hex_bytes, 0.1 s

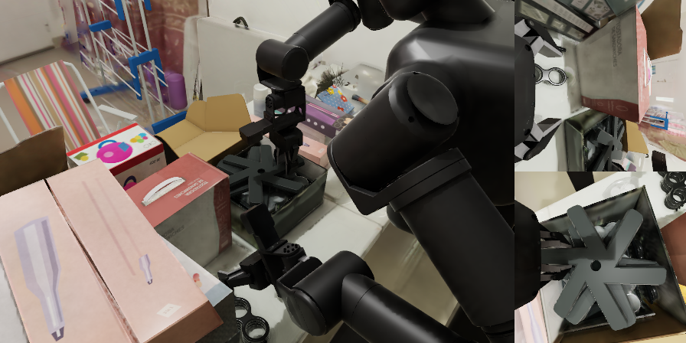R 78 700 874, 5 100 -3, -53 5 84, 36. L -40 699 549, -54 60 59, 74 1 67, 107. Camera 830, 0 64 77, 100 0 0

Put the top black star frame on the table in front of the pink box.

7FA7FE7B2800800800FFF800800800800800800000
